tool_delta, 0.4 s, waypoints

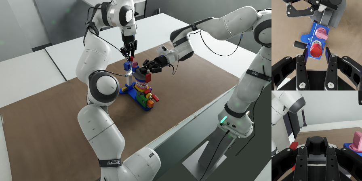R 44 598 768, -80 1 -60, -60 10 80, 29. L -31 576 864, 7 99 -10, -55 -4 -83, 45. Camera 868, 0 70 71, 100 0 0

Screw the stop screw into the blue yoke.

R495497501499500497514 L500500500500500500501
